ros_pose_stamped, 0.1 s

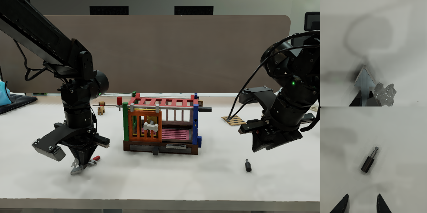R 285 -203 76, 44 14 -89, 32 -95 1, 31. L 329 196 14, 1 0 -100, 56 83 1, 8. Camera -228 17 343, 95 0 -32, 0 -100 0
right_pose: {position: {x: 0.2855, y: -0.2029, z: 0.0761}, orientation: {x: -0.959, y: -0.156, z: -0.233, w: 0.034}}
right_gripper: {position: 0.0306}
left_pose: {position: {x: 0.3293, y: 0.1957, z: 0.0137}, orientation: {x: 0.293, y: 0.956, z: 0.003, w: 0.004}}
left_gripper: {position: 0.0076}

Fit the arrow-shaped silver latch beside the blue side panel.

right_pose: {position: {x: 0.2878, y: -0.1998, z: 0.0735}, orientation: {x: -0.966, y: -0.118, z: -0.226, w: 0.030}}
right_gripper: {position: 0.0298}
left_pose: {position: {x: 0.3291, y: 0.1954, z: 0.0146}, orientation: {x: 0.293, y: 0.956, z: 0.003, w: 0.005}}
left_gripper: {position: 0.0000}
